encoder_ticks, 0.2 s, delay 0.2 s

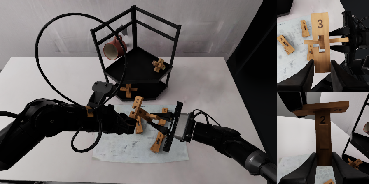R joints 21 73 -28 -66 -56 34, 232 -38 233, 38 91 -14, 91 -34 26, 24. L joints -38 66 -62 -29 52 -10, 198 37 292, 29 -65 -70, -49 -73 48, 25. Camera 10 2 715, 57 2 -82, 2 -100 -1
2287,2878,1726,1294,1416,2433,24,1617,2801,1339,1722,2644,1939,25

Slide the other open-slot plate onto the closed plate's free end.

2287,2878,1725,1293,1415,2435,11,1620,2817,1324,1721,2650,1944,12
